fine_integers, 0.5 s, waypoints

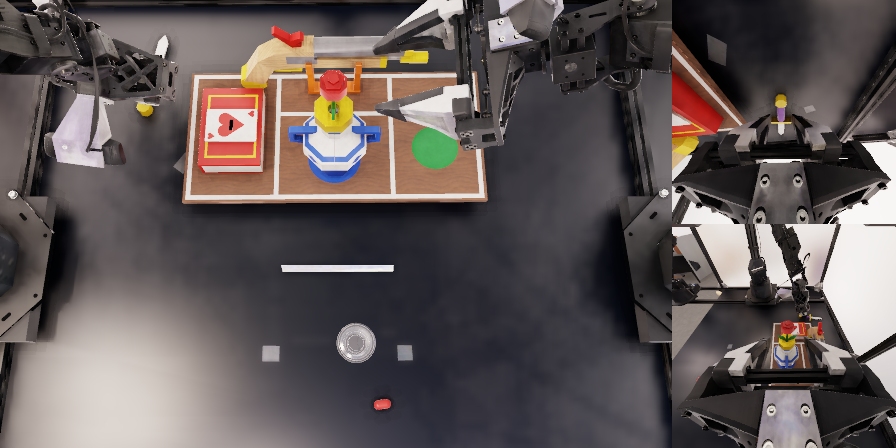R 145 -48 238, 1 93 -35, 100 -1 2, 58. L 257 272 30, 34 -4 -94, 14 99 1, 37. Camera -131 -2 693, 27 1 -96, 0 -100 -1
14546,-4812,23772,-14707,-14813,-10367,5804,25665,27203,2986,1986,27859,-263,3656

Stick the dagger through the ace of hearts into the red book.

14541,-4825,23779,-14689,-14819,-10360,5842,26146,27120,1736,2085,27800,-361,3590
